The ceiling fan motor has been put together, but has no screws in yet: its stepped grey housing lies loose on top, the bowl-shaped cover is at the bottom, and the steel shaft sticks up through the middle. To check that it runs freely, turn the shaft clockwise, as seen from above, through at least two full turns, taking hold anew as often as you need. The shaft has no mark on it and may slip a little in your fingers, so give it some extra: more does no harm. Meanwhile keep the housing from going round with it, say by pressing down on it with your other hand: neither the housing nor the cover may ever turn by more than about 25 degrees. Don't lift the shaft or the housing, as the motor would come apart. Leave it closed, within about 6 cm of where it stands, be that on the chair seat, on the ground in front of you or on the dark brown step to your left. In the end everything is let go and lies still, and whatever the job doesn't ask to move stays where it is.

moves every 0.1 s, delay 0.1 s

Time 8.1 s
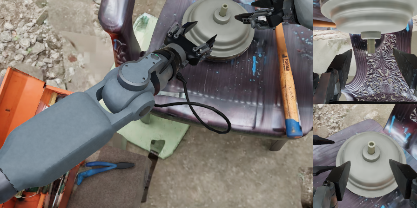C576 R540685350445573541573518565056e612617235 L520694343555551566422502563057e411630239

R499503502 L502502502
R498505503 L504503504
R495509506499499501489 L506505507
R493511507499498501489e489492513 L507506510
R493514510500497500482e485491517 L510509514
R494517512500497500487 L512511517
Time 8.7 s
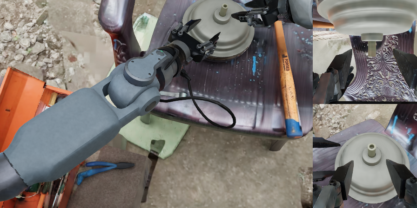C576 R537688352443572540572520566045e608616238 L523696347555551566422502563057e415631241

R491519512499497500489 L513513519
R490519511499497500495 L512514520500500501500
R491515510 L510513518
R493514508500499499500 L508511516
R495511505 L505509513
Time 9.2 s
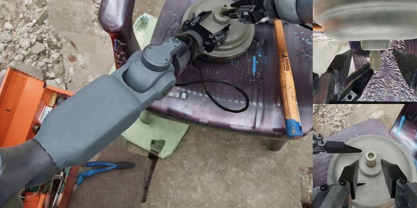C576 R532696357441572536569521570033e598617245 L530702355555551566423502563057e427633245

R495508503500498500500 L504507509
R498504501e494496505 L501503506
R500502501e499495503 L500501502
hold
hold
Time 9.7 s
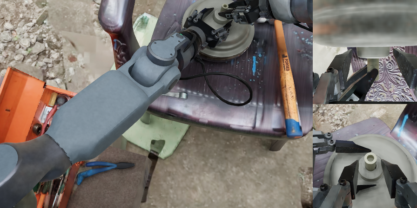C576 R531699358441572535567521571033e594616248 L531704358555552566422502563057e432633246

hold
hold
L500500500500500500487
R499500501 L500500499500500500487
R499500501500500500493 L500500499500500500468
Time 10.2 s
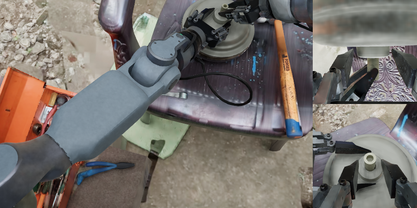C576 R531699358441572535567521571033e594616248 L531704358555551566422502563049e432633246

R499500500500500500493 L500500500500500500475
R500500500500500500469 L499500500500500500481
R500500500500501499472 L499500500500500500481
R500500500499505499483 L499500500500500500481
R500500500499508499485
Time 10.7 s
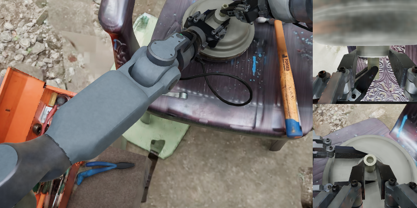C576 R530699359442573536569520570015e594616247 L531704358555551566422502563040e432633246

R500499500499513498485
R500499500498517497485e515501490
R500499499498520496490e512503491
R501499499498521495490
R501499499498523495490
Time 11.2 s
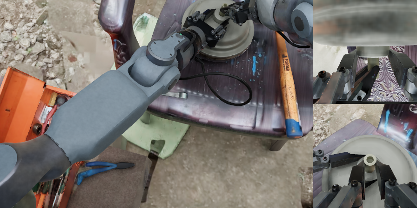C576 R531699359458577548587519546015e599619244 L531704358555551566422502563041e432633246

R501499499497523496490
R501499499497523496490e488507504
R501499500497524496490e485502508
R501499500498523495490
R501499500498523495490
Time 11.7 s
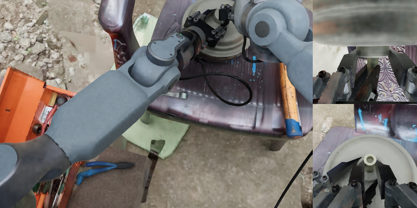C576 R531699359487582556599513503015e593624244 L531704358555551566423502563041e432633246

R502499500497523496490
R502500500497524496490e464501514
R503500500497524496490e460497515
R503500501497524495490
R503500500497519496490
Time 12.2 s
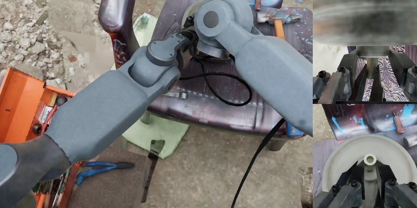C576 R532699359517584551592504461015e576627249 L531704358555551566423502563040e432633246

R503500500498514498490
R504500500499508499490
R503500500499503500490
R503500500
R503500500
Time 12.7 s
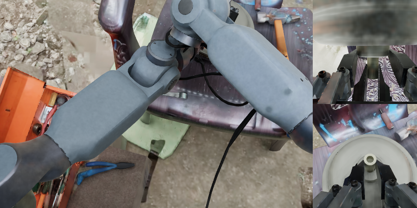C576 R532699359528585545585501447015e565625252 L531704358555551566423502563040e432633246

R502500500
R502500500
R502500500
R502500500
R502500500
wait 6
R501500500500500499516
R501500500500499499516
R500500500501492501513
R494500500502484503500
R494501499503474505500
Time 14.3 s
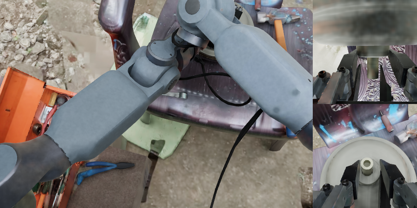C576 R534699359524585547588502452029e570625251 L531704358555551566423502563040e432633246

R491500498504468506500e557495484
R495500496504467506500
R492499496504466505500
R493499496504466505500
R495501496504467505500
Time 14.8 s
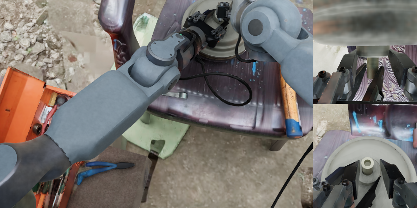C576 R532699360485581556599513507029e594621245 L531704358555551566423502563040e432633246

R498502497504467505500e517470503
R501503497503468505500e504470510
R505502499503471503500
R505503500503475502500
R502503500502483502500
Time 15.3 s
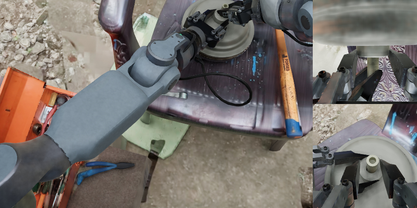C576 R530698359448574542577520560029e599611247 L531704358555551566423502563040e432633246

R502502500501489501500
R500502500500494500496
R498501500
R496501499500499500471
R495501498500500500473
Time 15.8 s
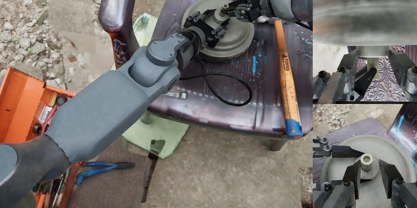C576 R531699359442573536568520570021e594610250 L531704358555551566423502563040e432633246

R497501499499504499484
R498501499499508499486
R498501499499513498486
R498501499498516497486
R498501499498519496490e511500493
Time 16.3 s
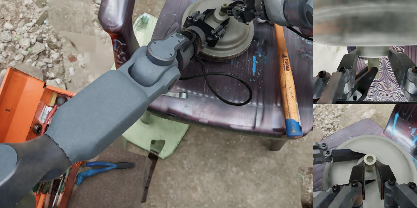C576 R531699359449575543578520559015e598610248 L531704358555551566422502563040e432633246

R499501499498522496490e507501495
R500501498497522495490 L501501498
R500501497497522495490 L502501498
R500501498497523495490 L501501498
R500501499498523496490 L501501498
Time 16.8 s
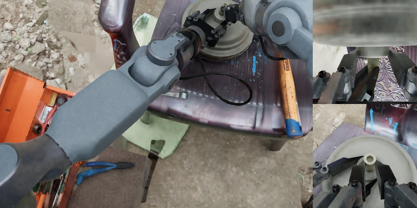C576 R531699359475580554597515521015e598613246 L531704358555551566422502563040e432633246

R500501499498523496490
R500501499497524496490e473505512
R500501499497524496490e468504513
R500501500497523495490
R500502500497523496490
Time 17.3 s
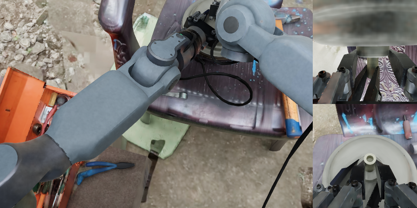C576 R532699359506584554597508477015e586617251 L531704358555551566422502563040e432633246

R501502500497524496490
R501502500498519497490
R501502500498514498490
R501502500499507499490
R501502500
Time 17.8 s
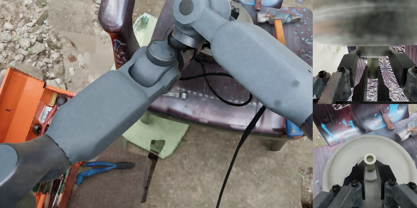C576 R532699359527585546585501448015e568618255 L531704358555551566422502563040e432633246

R501502500
R501502500
R501502500
R501502500
R501502500
R501502500
R501502500500500500516
R501502500500500500516 L500501500
R500502500501492502514
R495501500502484503500
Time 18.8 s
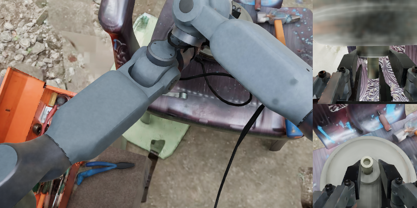C576 R533699359527585546585501448027e569618255 L531704358555551566422502563040e432633246

R497501498503475504500
R492500498503468505500
R495501496503466505500
R494500496504467506500
R495500496504467506500
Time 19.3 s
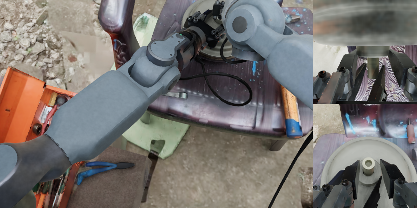C576 R532699360494582557599511495030e591616249 L531704358555551566423502563040e432633246

R497501496503467505500
R499501497503468505500
R504501498503469504500
R505502499503473504500
R505502501503477503500
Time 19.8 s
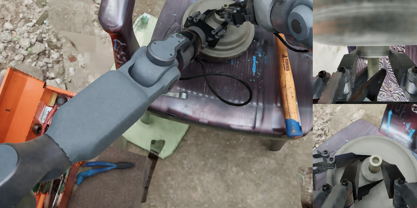C576 R529699358453576546583520553030e600609247 L531704358555551566423502563040e432633246

R503502501502483502500
R503502502501489501500
R502501502501495500495
R500501501500498500495
R498500499500499500471
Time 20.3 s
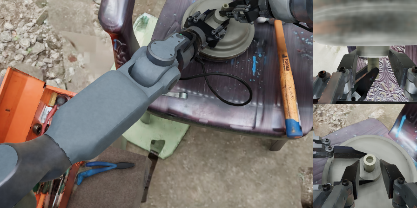C576 R531699359441573536568520570028e594608250 L531704358555551566423502563040e432633246

R497500499500500500473
R497500499499504499484
R497500499499508499485
R497500499499512498485
R498500499498516497485e514495493
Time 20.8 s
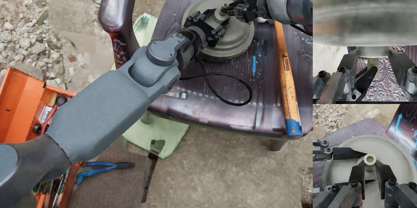C576 R531699359446574540574520564015e596608249 L531704358555551566422502563040e432633246

R498500499498520496490e512497494
R499500498497522495490
R499500498497522496490
R499500498497523496490
R499500498498523496490
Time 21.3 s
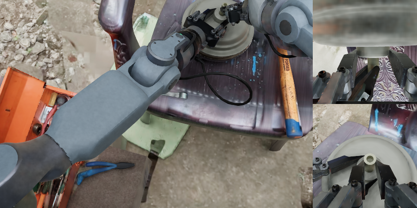C576 R531699359470579553594517529015e599609247 L531704358555551566422502563041e432633246

R499500499498523496490
R499500499497523496490e479505510
R500500499497523496490e473505512
R500500500497523496490
R500501500497523496490
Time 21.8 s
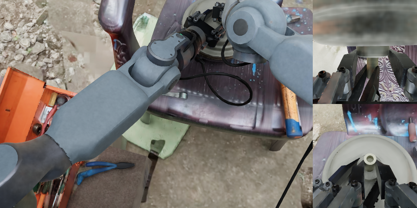C576 R532699359500583555599509486015e589613251 L531704358555551566422502563040e432633246

R501501500497524496490
R501501500497524496490
R501501500498519497490
R502501500498514498490
R501501500499508499490
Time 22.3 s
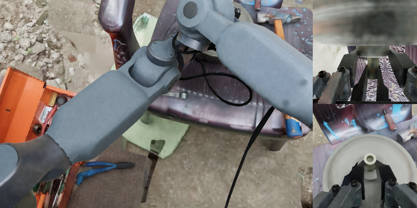C576 R532699359525585547587501450015e571616255 L531704358555551566423502563040e432633246

Le499496503
Le499496503
hold
hold
hold
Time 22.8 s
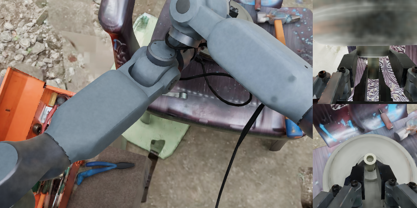C576 R532699359528585545584501446015e567616256 L531704358555551566423502563040e432632247

hold
R501501500500499500516
R501501500500499500516
R500501500501492501513
R495499501502484503500
R497500499503475504500
R496500498504468505500
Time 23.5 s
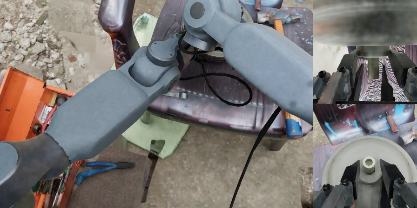C576 R532699360518584551591504460029e576615254 L531704358555551566423502563040e432632247

R496500496503466505500
R496499496503466505500
R496498497504467506500
R500500497503468505500
R502501497503468504500
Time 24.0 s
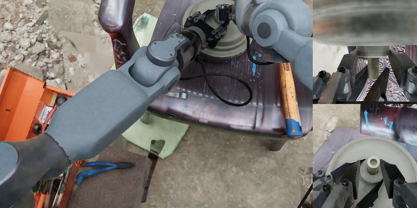C576 R530699359476580555597516520029e597611248 L531704358555551566423502563040e432632247

R505500499504469504500
R505501500503473504500
R505501501502477503500
R504501502502484502500
R505500503502489501500
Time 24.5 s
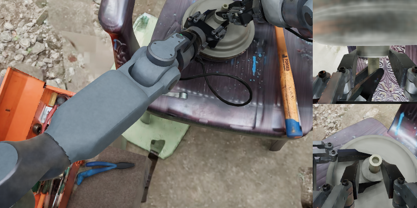C576 R529699358445574539573520565029e596606250 L531704358555551566423502563040e432632247

R503501502501494500496
R502502501
R500501499499500500471
R498501498499500500473
R498501498499504499484
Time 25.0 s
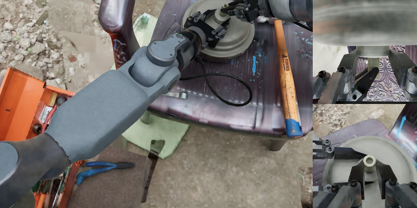C576 R531699359441573536568520571016e593607251 L531704358555551566423502563040e432632247

R499501499499508499485
R498500498498512498485
R499500498498516497485
R499500498498520496490
R499500498497522496490
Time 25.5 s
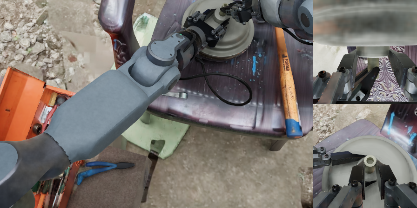C576 R531699360453576546583519553015e598606249 L531704358555551566422502563040e432632247

R499500498497522496490
R499500498497523496490e496503502
R499500498497523496490e490502505
R499500498497522495490
R499500498497523496490
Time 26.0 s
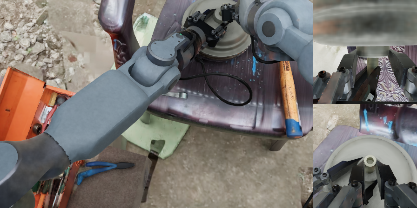C576 R531699360482581556598514512015e596609249 L531704358555551566422502563040e432632247

R499501498498523496490
R499501499497523496490
R500501499497523496490
R501501500497524496490
R500501499497524497490
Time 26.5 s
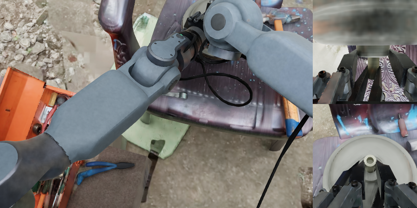C576 R532699359512584553595505469015e582613253 L532704358555551566423502563040e432632247

R501501500497519497490
R501502500498514498490
R501502500499507499490e484505501
hold
hold
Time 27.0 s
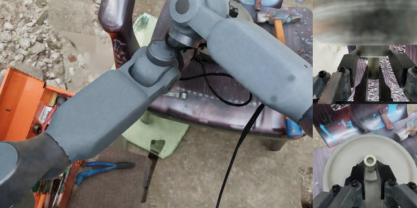C576 R532699359528584545585500447015e567615256 L531704358555551566423502563040e432632247

hold
hold
R500501499500500501516
R500501499500499501516
R500501500501492502514
R497498501502484503500
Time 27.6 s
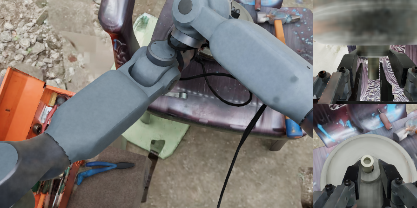C576 R532700359526585546586501448027e570616255 L531704358555551566423502563040e432632247

R500499500503475504500
R497499499504469505500
R498499497504468505500
R497498496504467505500
R498498497504467505500
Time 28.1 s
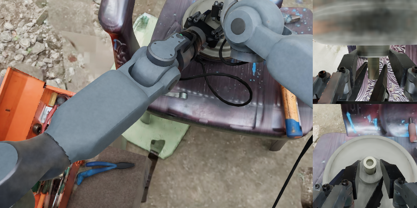C576 R531700360493582557599511495030e591613250 L531704358555551566423502563040e432632247

R502499497503468505500
R504500499503469505500
R505499500504469505500
R506500501504473504500
R506500502503477503500
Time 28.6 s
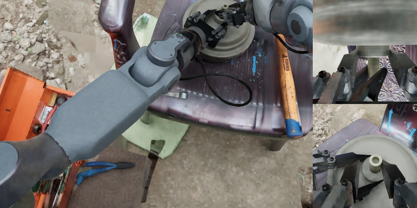C576 R529699358453575546583520553030e599607248 L531704358555551566423502563040e432632247

R505500503502484501500
R506500504502490501500
R503499503501494501495
R504501502500498499495
R501500500500500499471
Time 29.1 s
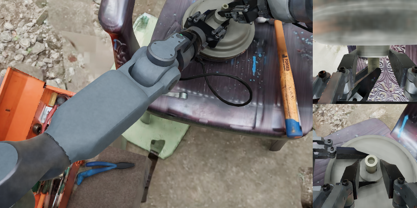C576 R530699359441573535568521571028e593607251 L531704358555551566423502563040e432632247

R499499499500501500473
R499498499500504500484
R499498500499508499485
R499498500498513498485
R499498499498516497485
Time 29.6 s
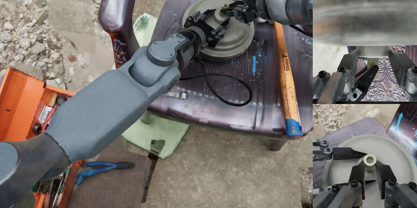C576 R531700359446574540574520564015e595607250 L531704358555551566423502563040e432632247

R499498499498519497490
R499498499498522496490
R499498499498523496490
R499498498498523496490e497503501
R499498498498523496490e491502505
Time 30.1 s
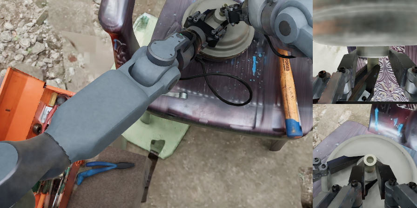C576 R531700359470579553594517529015e599609248 L531704358555551566422502563040e432632247

R499498499497523495490
R499498499497523496490
R499498499498523496490
R500498499498523496490
R500498500497523496490
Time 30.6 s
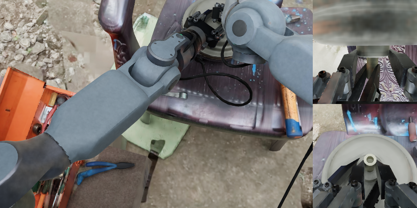C576 R532700359500583556599509486015e589612251 L531704358555551566422502563040e432632247

R501499500497524496490
R501499500497524496490
R501499500498519497490
R502499500498515498490e469505504
R502499500499508499490
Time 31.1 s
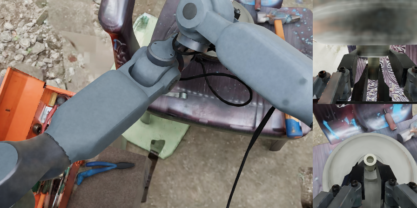C576 R532700359526585547587501450015e571615256 L531704358555551566423502563040e432632247

hold
hold
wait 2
R501499500500500500516
R501499500500499500516
R501499500501492502513
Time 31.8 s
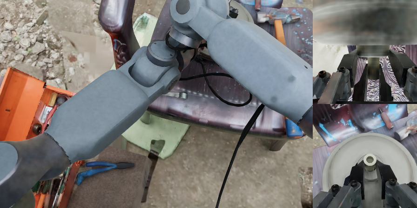C576 R532700359528585545584500447021e568616256 L531704358555551566423502563040e432632247

R498499501502484503500
R499500500503475504500
R495502498503469505500
R497502496503467505500
R497501496504466505500
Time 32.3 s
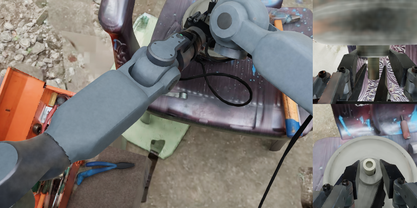C576 R532699360502583555598509483029e587614252 L531704358555551566423502563040e432632247

R499501496504467505500
R501502495503468505500
R501502496503468505500
R505502498503469504500
R506503499502473503500
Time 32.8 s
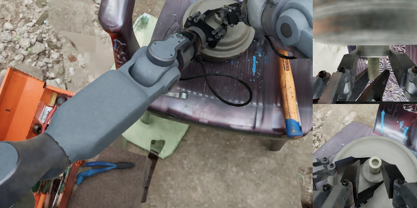C576 R529698359459577550588518544029e600608247 L531704358555551566423502563040e432632247

R506503501502477503500
R506502503502484502500
R506502503501490501500
R504502501501495500496
R503503500
